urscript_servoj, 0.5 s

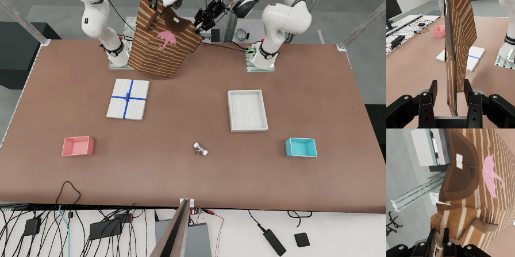R joints 89 10 -41 -69 29 43 -22, 155 -139 562, -58 -26 -77, 82 -20 -54, 14. L joints -23 -74 -78 -156 -99 162 39, 89 27 361, 50 -74 -45, -86 -49 -16, 45. Camera 872 33 1034, -31 -1 -95, -2 100 0
servoj([1.5474, 0.1717, -0.7165, -1.2095, 0.5094, 0.7471, -0.3793]) # right
rq_move(213) # right
servoj([-0.4064, -1.2851, -1.3695, -2.7260, -1.7304, 2.8314, 0.6741]) # left
rq_move(125) # left

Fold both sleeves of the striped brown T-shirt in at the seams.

rq_move(254) # right
servoj([-0.3816, -1.2888, -1.3842, -2.7127, -1.7982, 2.8270, 0.7361]) # left
rq_move(255) # left
